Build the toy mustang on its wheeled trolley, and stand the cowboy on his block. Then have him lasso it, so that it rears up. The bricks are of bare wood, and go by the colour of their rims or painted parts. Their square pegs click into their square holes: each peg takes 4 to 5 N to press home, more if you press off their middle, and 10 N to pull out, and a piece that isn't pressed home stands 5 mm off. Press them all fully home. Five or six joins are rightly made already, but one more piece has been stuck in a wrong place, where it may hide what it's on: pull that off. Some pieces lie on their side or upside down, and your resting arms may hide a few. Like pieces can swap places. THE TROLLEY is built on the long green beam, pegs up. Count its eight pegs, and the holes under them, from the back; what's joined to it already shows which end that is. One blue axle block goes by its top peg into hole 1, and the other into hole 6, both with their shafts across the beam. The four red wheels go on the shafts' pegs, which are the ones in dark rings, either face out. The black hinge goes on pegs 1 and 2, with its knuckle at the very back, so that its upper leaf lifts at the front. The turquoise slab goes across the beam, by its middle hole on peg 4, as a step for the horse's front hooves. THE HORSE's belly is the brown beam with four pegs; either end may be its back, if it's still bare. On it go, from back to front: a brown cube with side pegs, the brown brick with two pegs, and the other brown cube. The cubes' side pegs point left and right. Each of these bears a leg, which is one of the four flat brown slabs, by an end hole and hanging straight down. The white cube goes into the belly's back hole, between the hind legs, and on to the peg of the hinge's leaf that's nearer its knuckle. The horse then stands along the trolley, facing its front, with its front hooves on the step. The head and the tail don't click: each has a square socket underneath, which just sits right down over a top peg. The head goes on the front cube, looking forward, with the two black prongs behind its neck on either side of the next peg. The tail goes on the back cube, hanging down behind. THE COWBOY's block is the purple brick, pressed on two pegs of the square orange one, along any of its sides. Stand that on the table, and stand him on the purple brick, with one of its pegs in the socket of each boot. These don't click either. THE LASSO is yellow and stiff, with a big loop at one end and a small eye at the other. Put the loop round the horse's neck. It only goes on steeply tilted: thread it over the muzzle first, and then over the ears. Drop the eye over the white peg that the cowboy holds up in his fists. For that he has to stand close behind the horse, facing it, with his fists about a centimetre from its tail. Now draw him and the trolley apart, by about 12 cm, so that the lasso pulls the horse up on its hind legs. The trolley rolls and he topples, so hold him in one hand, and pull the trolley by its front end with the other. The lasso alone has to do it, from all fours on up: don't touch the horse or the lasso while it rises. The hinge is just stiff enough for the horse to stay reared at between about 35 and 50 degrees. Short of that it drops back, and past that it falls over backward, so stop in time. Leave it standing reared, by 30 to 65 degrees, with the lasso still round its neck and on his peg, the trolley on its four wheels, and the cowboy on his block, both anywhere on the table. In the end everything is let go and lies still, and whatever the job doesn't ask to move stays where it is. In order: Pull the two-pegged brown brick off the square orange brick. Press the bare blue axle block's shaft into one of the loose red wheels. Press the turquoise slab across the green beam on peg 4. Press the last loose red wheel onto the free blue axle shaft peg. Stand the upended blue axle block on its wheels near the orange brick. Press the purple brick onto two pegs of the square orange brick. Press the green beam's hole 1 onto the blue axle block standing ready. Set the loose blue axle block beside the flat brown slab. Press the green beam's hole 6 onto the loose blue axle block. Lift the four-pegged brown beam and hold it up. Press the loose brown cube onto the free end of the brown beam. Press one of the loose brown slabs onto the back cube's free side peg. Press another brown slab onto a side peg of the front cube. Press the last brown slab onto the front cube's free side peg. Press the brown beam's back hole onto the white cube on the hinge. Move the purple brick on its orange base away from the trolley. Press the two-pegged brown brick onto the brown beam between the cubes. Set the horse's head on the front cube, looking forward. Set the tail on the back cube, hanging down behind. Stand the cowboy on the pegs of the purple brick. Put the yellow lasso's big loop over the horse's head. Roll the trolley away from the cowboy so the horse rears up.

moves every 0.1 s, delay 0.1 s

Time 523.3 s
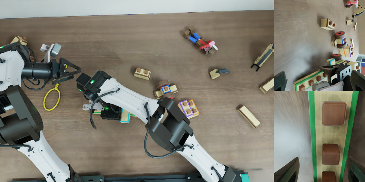C570 R481720310519598495515503599054 L443694340582554520556418491074

R505498504503498501500
R506499504502498500500
R506498503
R505497504
R505495503
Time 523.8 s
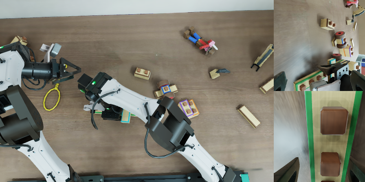C570 R481722310518598495514502599054 L443694340582554520556418491074

R504494504
R504493504
R504493504
R504493504
R504493504
R503493504
R503493504
R503493503
R503493503
R503494503
R503494503
R503494503
R503494503
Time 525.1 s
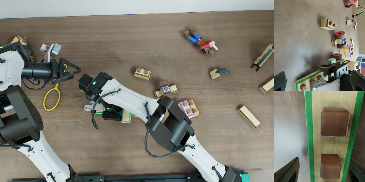C570 R482722310518598495514502599054 L443694340582554520556418491074

R502494503
R502494503
R502494503
R502494503
R502494503
R502494503
R501496502
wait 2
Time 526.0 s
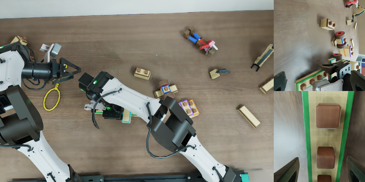C570 R482720311518598497513501599054 L443694340582554520556418491074

hold
R500501500500500500460
R500501500500500500460
R500500500500500500468
R500500500500500500470
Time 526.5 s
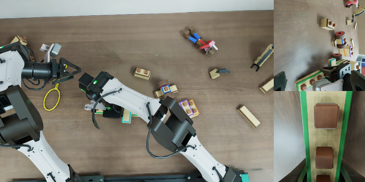C570 R482720311518598497513500599031 L443694340582554520556418491074

R500500500500500500470
R500500500500500500470
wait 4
R500500500500500500514
R500500500500500500509
R500500500500500500507
hold
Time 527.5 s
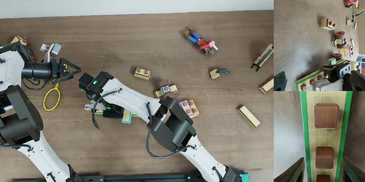C570 R482720311518598497513500599040 L443694340582554520556418491074

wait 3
R499495500
R498490500
R497492501
R496495502
R495496502
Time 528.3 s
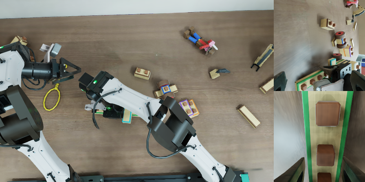C570 R483720311519598497513501599040 L443694340582554520556418491074

R496496502
R496496502
R496496502
R496496502
R496496502
R496496502
R496496502
R496496502
R496496502
R496496502
R496496502
R496496502
R497497501
R498499500
R499500500
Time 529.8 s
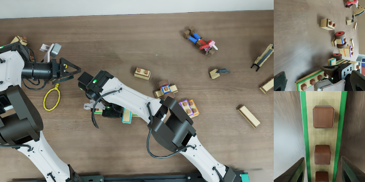C570 R482719312517598498513500599040 L443694340582554520556418491074

hold
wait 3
R504501498
R506501497
R508501496
R507502496
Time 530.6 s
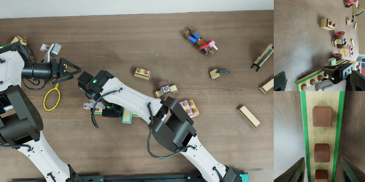C570 R482718311517599498513500599040 L443694340582554520556418491074

R505504497
R505505497
R505506497
R505506497
R505505497
R505506497
R505506497
R505506497
R505506497
R505506497
R504504498
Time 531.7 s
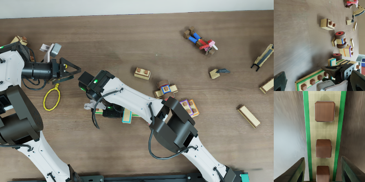C570 R483718311517599498513500599040 L443694340582554520556418491074

R503502499
hold
hold
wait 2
R501501500500500500460
R501500500500500500460
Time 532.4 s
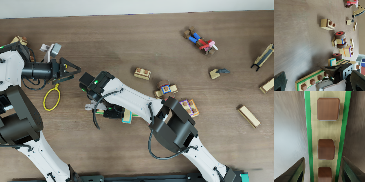C570 R483719311518598497513500599035 L443694340582554520556418491074

R501500500500500500470
R500500500500500500470
R500500500500500500470
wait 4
R501486500501500501490
R502472500501500502490
R501459501503500504490
R499449502504499506490
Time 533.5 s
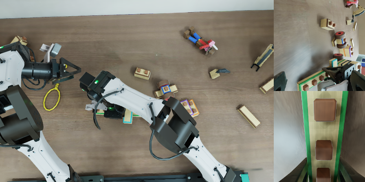C570 R484716310519598497513500599031 L443694340582554520556418491074

R504448501504499507490 L513505497
R512451497503498506490 L525510495
R519457493502498504490 L534511491
R527465487500497501490 L540509490496500498500
R529470484499496499490 L540509489496499498500
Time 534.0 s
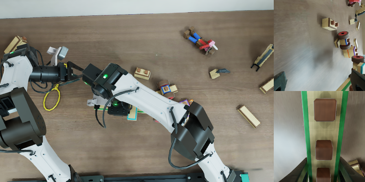C570 R489698309512599502512497599031 L450698339581555522558419487074

R529474484498496499490 L537510489495499498500
R531474488499495500490 L537510489494498498500
R534474490499495500490 L537511489494498498500
R533477491498494499490 L535511489493498497500
R534485500498491500490 L534511488493498498500
